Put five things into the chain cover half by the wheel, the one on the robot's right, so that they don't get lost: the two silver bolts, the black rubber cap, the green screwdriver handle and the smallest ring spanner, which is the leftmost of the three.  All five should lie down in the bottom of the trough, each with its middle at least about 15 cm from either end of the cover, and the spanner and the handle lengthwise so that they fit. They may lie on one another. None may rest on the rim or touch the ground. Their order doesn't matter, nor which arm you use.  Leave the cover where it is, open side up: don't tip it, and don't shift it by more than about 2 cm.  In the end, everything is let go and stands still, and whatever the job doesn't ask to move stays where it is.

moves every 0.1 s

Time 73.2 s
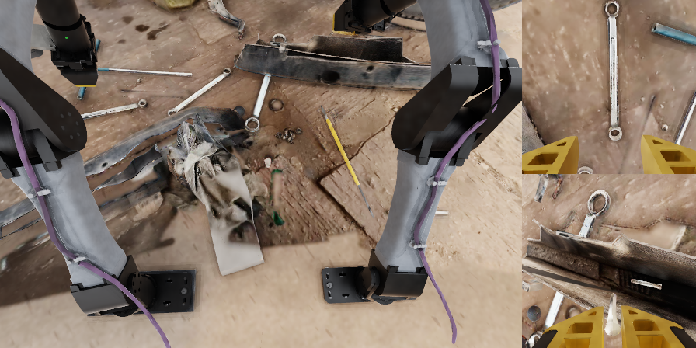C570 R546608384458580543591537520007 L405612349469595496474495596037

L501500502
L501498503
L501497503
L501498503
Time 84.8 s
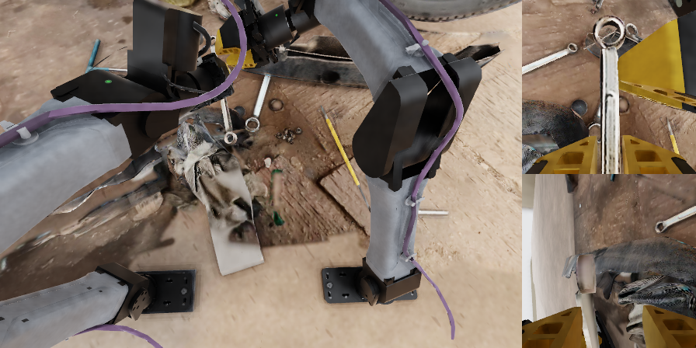C570 R481594348411546491542587526036 L481595336523563574590457509012

R483492499506500500500
R485493498505500500500 L502501500
R487493497505500500500 L503501500
R489493497505500500500 L505500499
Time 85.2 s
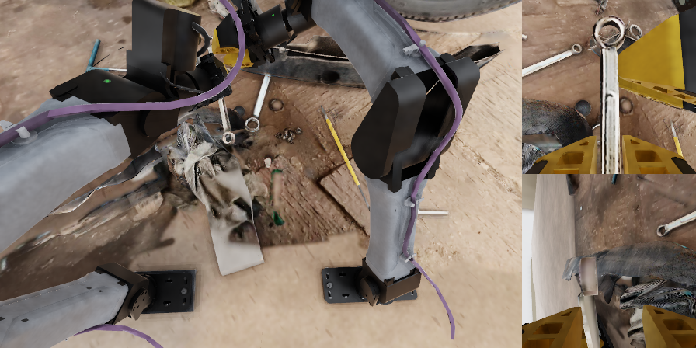C570 R480594349411545491542587527036 L480595336522564574590458510012

R490492497505499500500 L505499500
R490492497505499500495 L505499500
R490492497505499499495 L505499500
R490493497504499499490 L505499500
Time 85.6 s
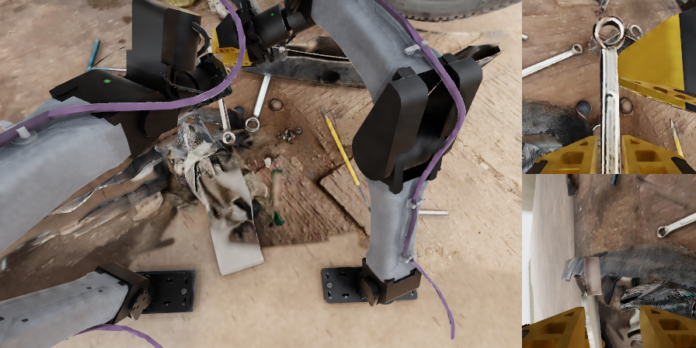C570 R479594349411546492542586528030 L480595336521564574590458511012

R492494498503499500490 L505499500
R493495498503499501490 L506499500
R495497499502499501490 L506499500
R496498499502499501490 L507498500501502498500
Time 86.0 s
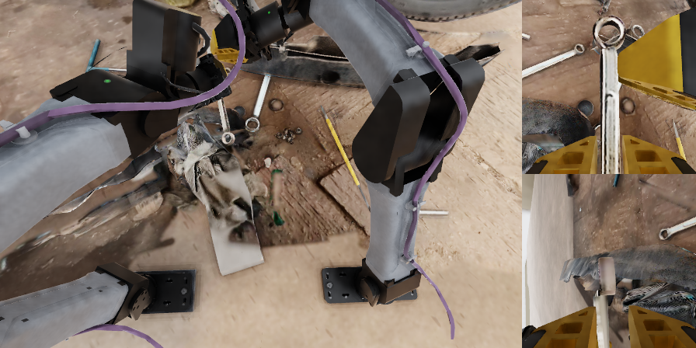C570 R478592348412546493542585530015 L480596336520564574590458511012

R497500500501499501491 L507498500501502498500
R498501500500499500493 L506498500501502498500
R499502500500500500495 L506497500501502498500
R500502501500500500495 L506496500501502498500
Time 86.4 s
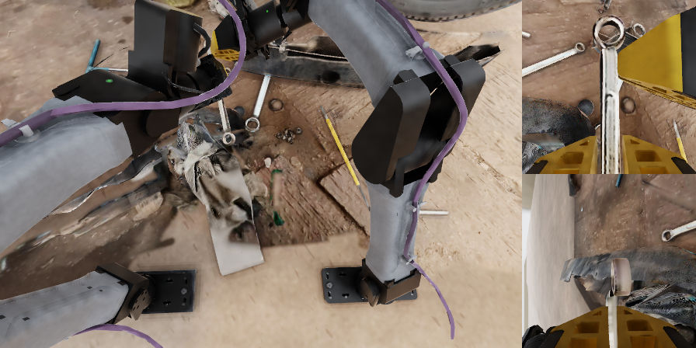C570 R477591348411546493542585531000 L480596336520565573590458512012

R500504501 L506496500501502498500
R501504501 L506496500501502498500
R501504501 L505496500501502498500
R501504501 L505496500501502498500
R501504501499500500505 L505496500501502498500
R501504501 L505496500
R501504501 L505496500
R501504501 L505496500
R501504501 L505496500
R501504501 L505496500
R501504501 L504496500
R501504500 L504496500
R501504500 L504496500
R501504501 L504496500
R501504501 L504496500
R501504501 L504496500
R501504501 L504496500
R501504501499500500526 L504496500
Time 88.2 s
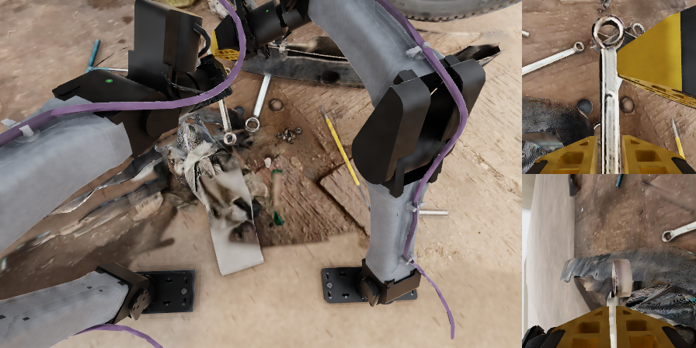C570 R477591348411546493541585532004 L480596336521565573590458512012

R501504501499500500526 L504496500
R501505501499500499517 L504496501
R502507501 L502494502503501500500
R502507501 L502494502503501500500
R502507501 L502494502503501500500
R499508500 L502494502503501500500
R496509500 L502494502503501500500
R497509500 L502494502
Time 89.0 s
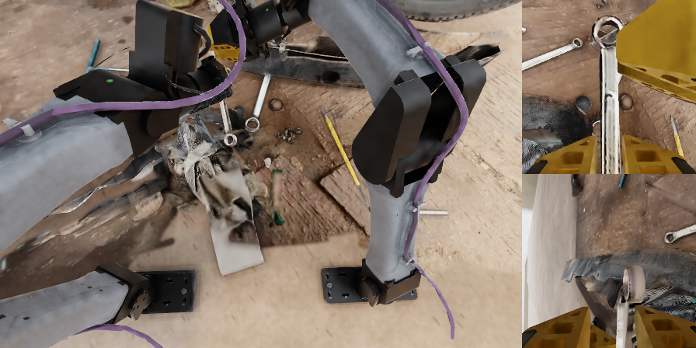C570 R477590348411545493541586532025 L480597335522566572590457512012

R497509500 L502494502
R497509500 L502494502
R497509500 L502494502
R497510500 L502494502
R497509500 L502494502
R497510500 L502494502
R497510500 L502494502
R497510500 L502494502
R497510500 L502495502
R497509500 L502494502
R497509500 L502495502
R497509500 L502495502
R499509499498500499509 L502494502
R502508498498500499509 L502495502
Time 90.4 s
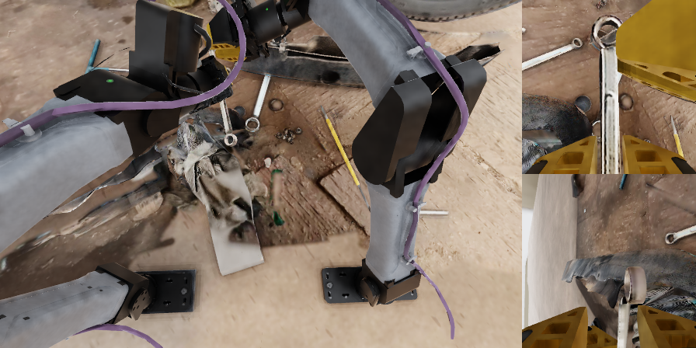C570 R477590348411544494540586532031 L481597335522565572590457511012

R502510496498500498509 L502494502
R503512494497500498505 L501495502
R502514493497500498500 L501495502
R501515492496500498500 L500495502
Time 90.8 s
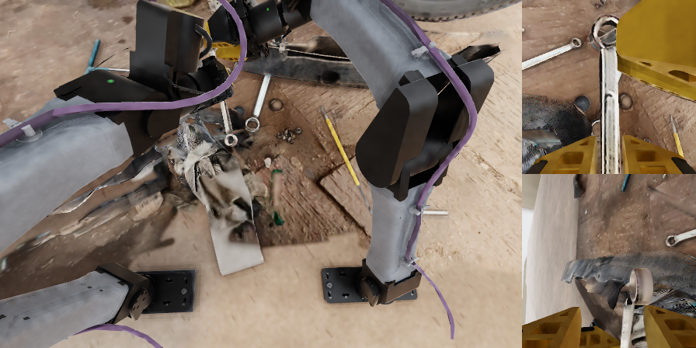C570 R477589348410544495539585535037 L481597335523565572590457511012

R501515493495500497500 L500495502
R501515493494500497500 L500495502
R501515493494500497500 L500495502
R501515493494500497500 L500495502
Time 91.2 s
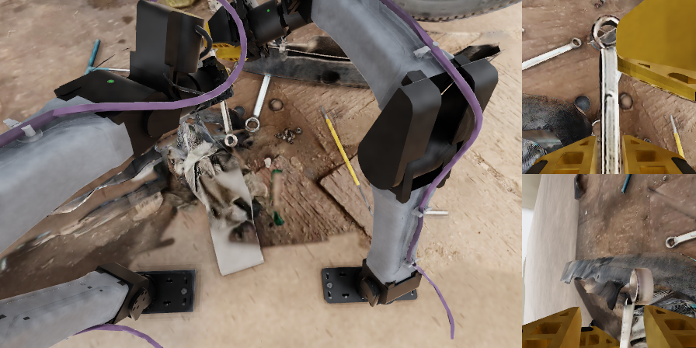C570 R477589348410543495539585536037 L481597335523566572590457511012

R501515493493500497500 L500494502
R501515493493500496500 L500495502
R501515493493500496500 L500495502
R501515493493500496500 L500495502
R501515493493500496500 L500495502
R501515493493500496500 L500495502
R501515493493500496500 L500495502
R501515493493500496500 L500495502
R501515493493500496500 L500495502
R501515493493500496500 L500495502
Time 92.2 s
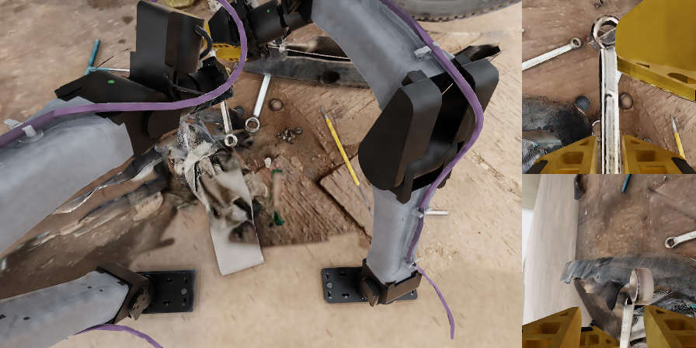C570 R477590348410543496539585536037 L481597335523565572590458510012

R501514493493500497500 L500495502
R506512493493500497500 L500495502
R511509494493500497500 L500495502
R516507494493500497500 L500494502
R522504495493500497500 L500495502
R524503495493500497500 L499495502
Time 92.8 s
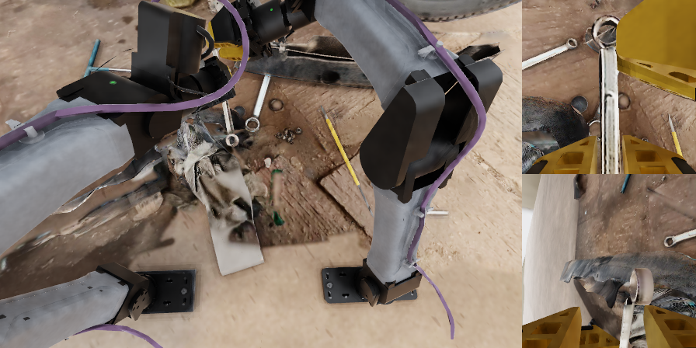C570 R479589348410544496539584536037 L483596335525564573590457508012

R524502495493500497500 L496496502
R520505494492500497500 L492499501500497501500
R516507494492500497500 L490501500499496501500
R514509494491500497500 L488503500498495502500
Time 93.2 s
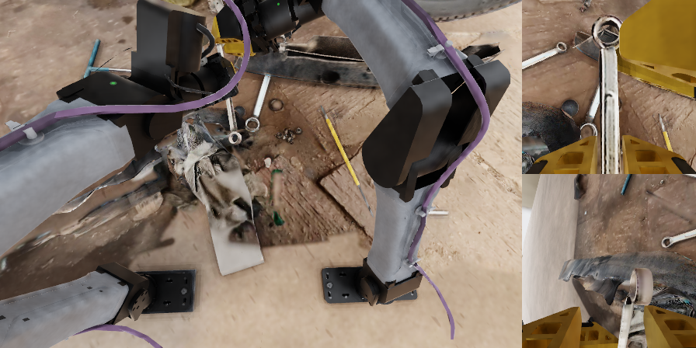C570 R481587348410544496539583538037 L484594336528562574589455505012

R513510494491500497500 L488504500498495502500
R513511495491501497500 L489505500497495502500
R513512495490501497500 L489507500497495502500
R512511496491501498500 L489509499496495503500
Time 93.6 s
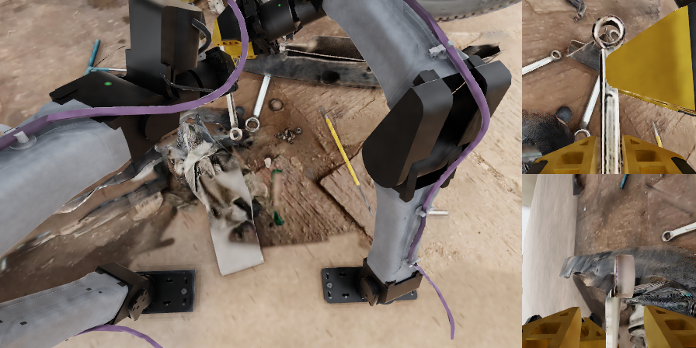C570 R482587346411545494541584536037 L485591336529558576588452502012

R510510499493501499500 L488517497493495504500
R507507500495501499500 L488520497492495505500
R506505501496501500500 L489519496492496504500
R504502501 L490519496492496505500
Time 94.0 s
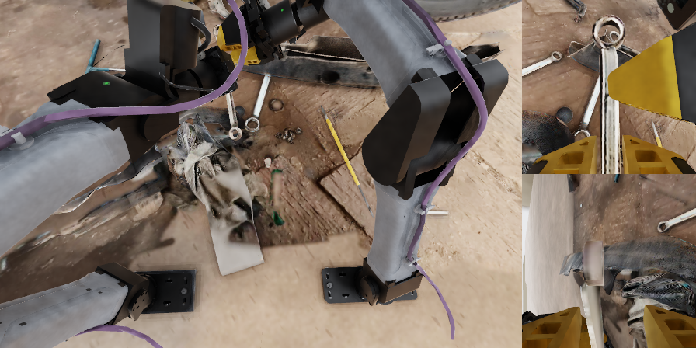C570 R484590346412547493542585531037 L484591336529558576588453503012

L492518496493497504500
L493515497494497503500
L496512499496498502500
L497509500497499501500
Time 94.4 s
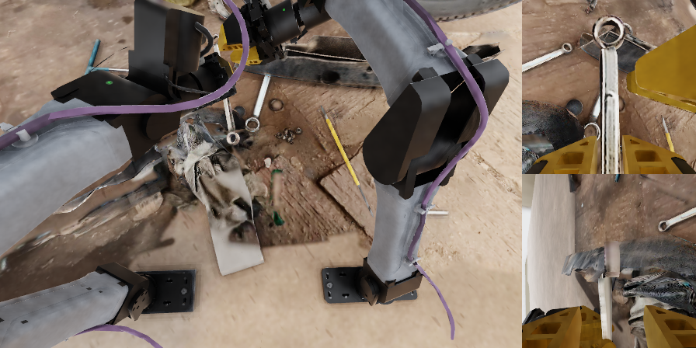C570 R484589346412546492542586531037 L483595335525563574589456507012

L498504500
hold
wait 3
R495503500
R492507499
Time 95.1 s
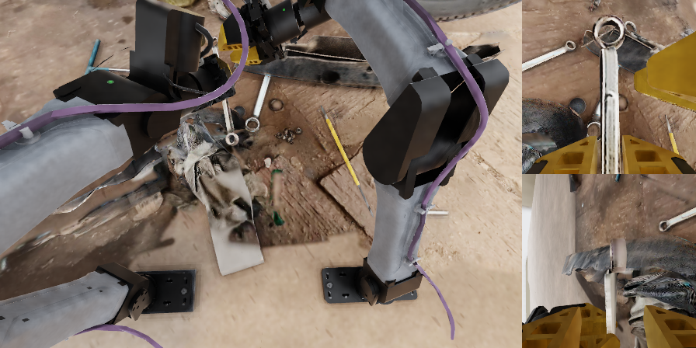C570 R484590346411546492542586530037 L482595335524564573590456508012

R488509499
R485508500
R481503500
R480502499503500501500
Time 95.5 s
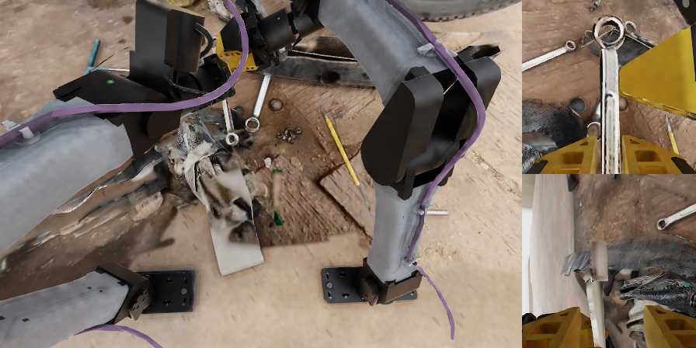C570 R481594345411546491541586529037 L482595335524564573590456508012

R484500500503500500500
R490498501503501500500
R493496503503501500500
R495497503503502499500
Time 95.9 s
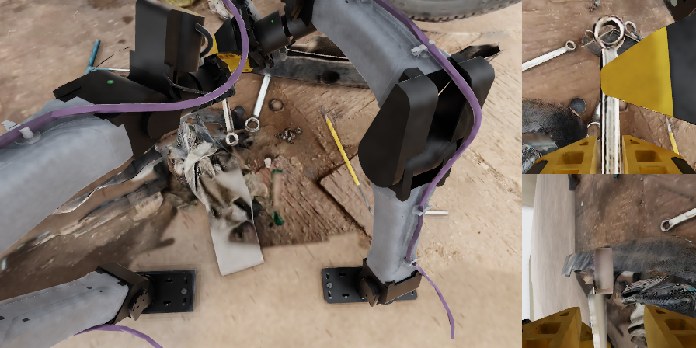C570 R479594345411545491541587529037 L482595335524564573590456508012

R495497502503501499495
R495497502503501499495
R496498501503501499490
R497498501502501499490
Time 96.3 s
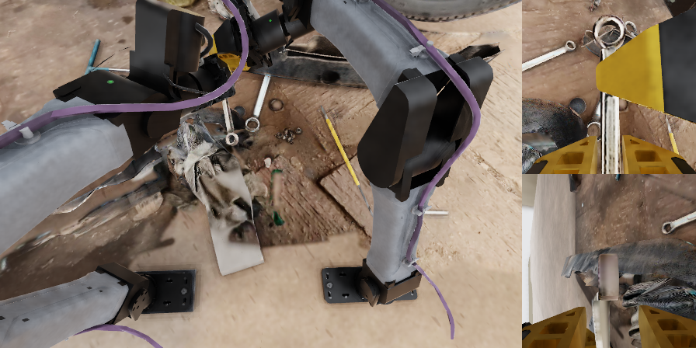C570 R478594346411545491541586530028 L482595335524564573590456508012

R499498501502501499490
R500498500501501499490
R501497500501501500490
R503498501501501499490 L501499501
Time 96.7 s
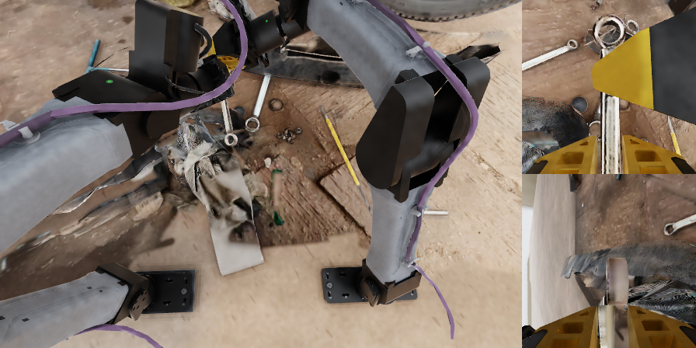C570 R477594345411545491540586531014 L482596335524564573590457509012

R504499501501501499492 L502498501
R504500502501501499493 L502498501
R504500501501501499495 L502498501
R503500500501501499495 L502498501
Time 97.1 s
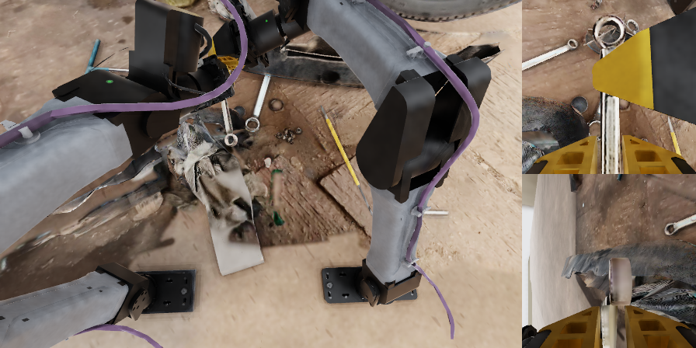C570 R477594345411545491540586530012 L482596335524565573590457509012

R502499500501500499505 L502498501
R502499500 L502497502
R501498500 L501497502
R501498500 L501497502
R501498500 L501497502
R501498500 L501497502
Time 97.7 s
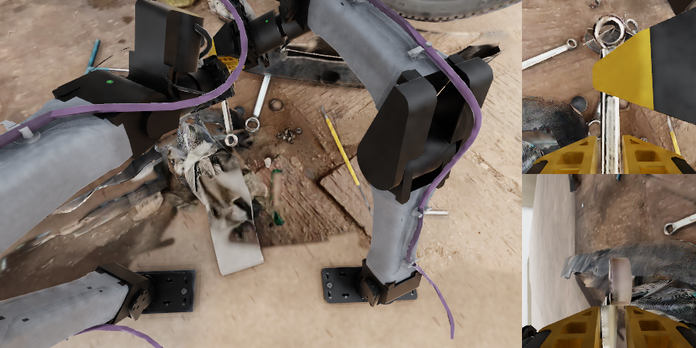C570 R477594345411545492541586530012 L482596335524564573590456509012

L500497502
L500498501
hold
hold
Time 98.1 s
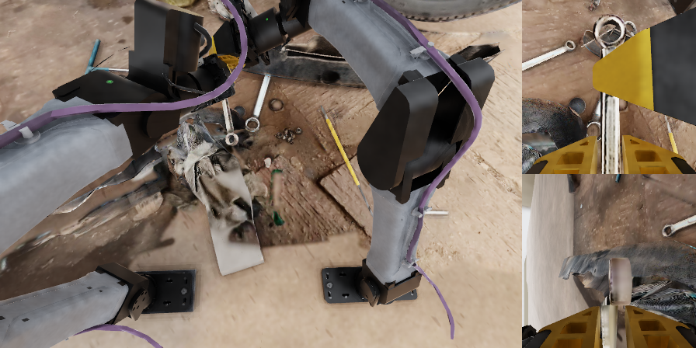C570 R477593345411546493542585532012 L482595335525564573589456508012

hold
hold
L500500500500500500517
L500500500500500500517
L499502499499500501511
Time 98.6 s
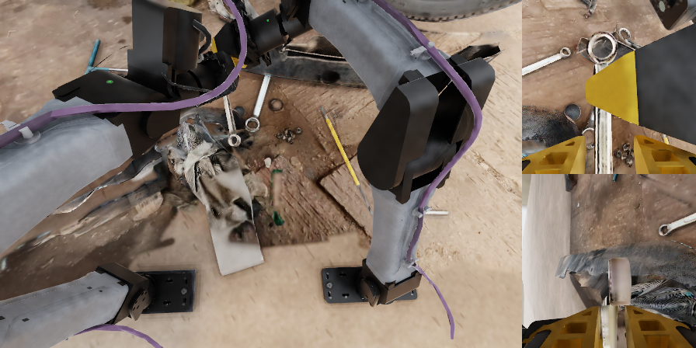C570 R478594345412547493543584533012 L483593337526560575589454507028

R498499500497501502500 L498507495497500502500
R498499499497501502500 L497508494496499502500
R498499499497501502500 L497508495496499502500
R498499499498500502500 L495503486496499502500
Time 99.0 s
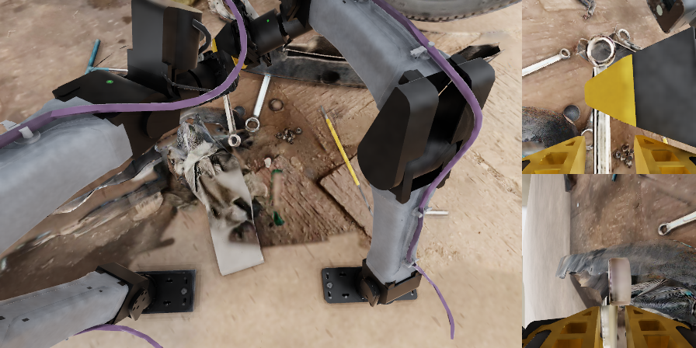C570 R478594345412547493543584532012 L483593337526560575589454507028

R498498500 L493498478496499502500
R505493502 L484489471495500507500
R513489504501500502500 L476486467494502511500
R524481514505503500500 L460488478488505521500
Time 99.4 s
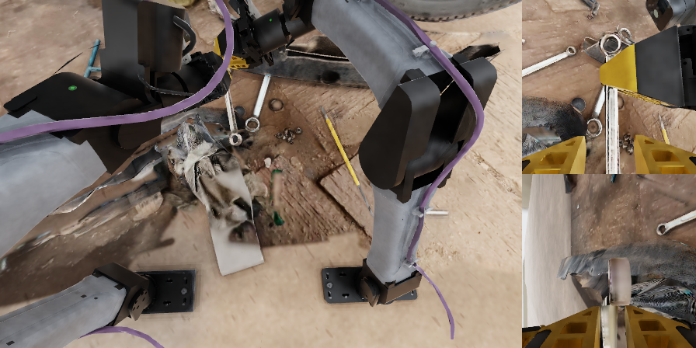C570 R480594347412547494543585530012 L479587330524562574590457506028

R532474522510504498500 L446486492484508529500
R540467530517505495500 L437486503481511531500
R544472535520506491500 L438497502475515532500
R543486533522505486500 L450513495472518527500
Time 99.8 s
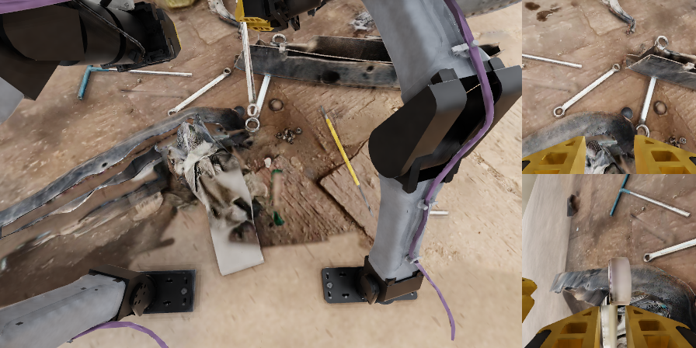C570 R492579357412547510546577544012 L458574335507572569598483507028

R541497530523503483500 L461518491472519522500
R536505524525501481500 L475518487476517514500
R534506522527499479500 L484515488480514510500
R532506521529498478500 L494516488484510505500
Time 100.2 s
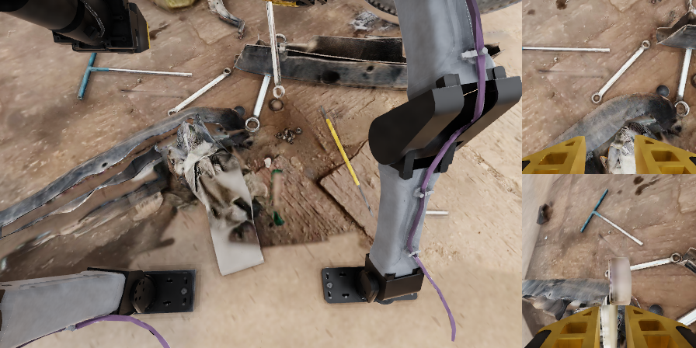C570 R503576366419554525557557559012 L449574335502582557600500497028

R532500523533498477500 L499516490487508502500
R532501524533497475500 L501516492490505501500
R532495524535496473500 L501514494492504500500
R533481525539495472500 L501513496493503499500
